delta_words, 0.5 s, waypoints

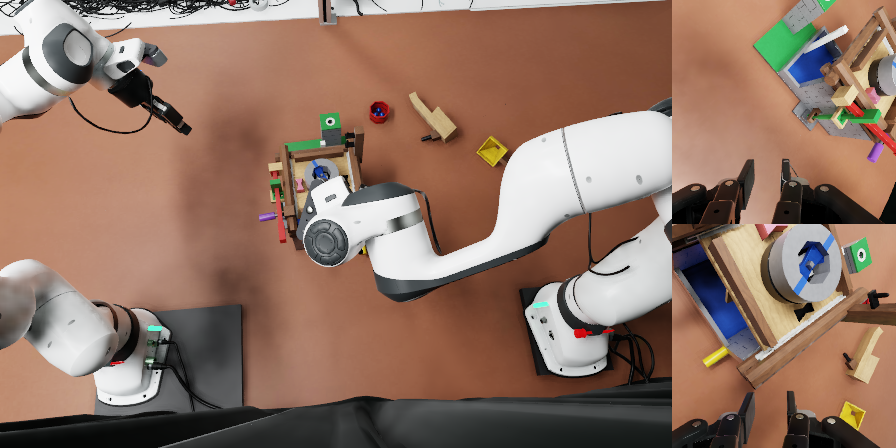R 50 920 369, 20 86 47, 30 -51 81, 31. L -362 900 573, 49 85 -17, 67 -50 -55, 27. Camera 1171, -1 94 35, 100 1 0

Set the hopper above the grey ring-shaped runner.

R right 94 down 20 away 38 tipnear 6 ccw 25 tipright 24 close 1 L right 1 up 2 away 3 ccw 1 tipright 1 close 1
